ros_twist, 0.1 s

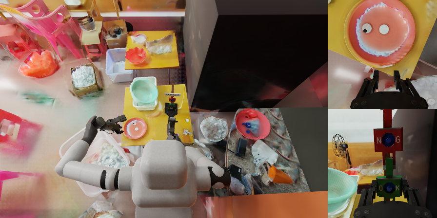R 557 -71 217, 97 -8 25, -8 -100 0, 48. L 406 322 126, 18 -38 -91, -91 -41 -1, 29. Camera -83 4 1414, 46 -1 -89, -2 -100 0

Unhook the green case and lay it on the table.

right_twist: {linear: {x: -0.008, y: 0.006, z: -0.009}, angular: {x: -0.01, y: 0.00, z: 0.02}}
right_gripper: {position: 0.040}
left_twist: {linear: {x: 0.000, y: 0.000, z: 0.000}, angular: {x: 0.00, y: 0.00, z: 0.00}}
left_gripper: {position: 0.030}
